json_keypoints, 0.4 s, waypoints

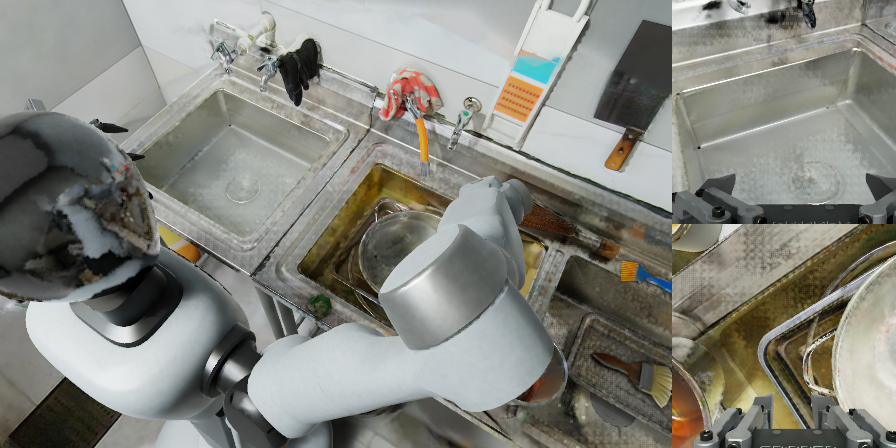R 375 -390 300, 2 -13 -99, 55 83 -10, 30. L 308 469 320, 76 -30 -58, -38 -92 -3, 102. Camera -53 -355 1132, 45 29 -85, 54 -84 -1
{"right": {"points": [373.0, -374.9, 418.9, 361.4, -410.6, 302.2, 388.7, -369.5, 297.5]}, "left": {"points": [216.6, 504.7, 389.8, 284.7, 412.9, 318.7, 331.1, 525.5, 322.3]}}

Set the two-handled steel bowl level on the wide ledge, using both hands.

{"right": {"points": [367.3, -366.4, 416.9, 355.1, -403.5, 300.6, 382.4, -360.7, 295.3]}}
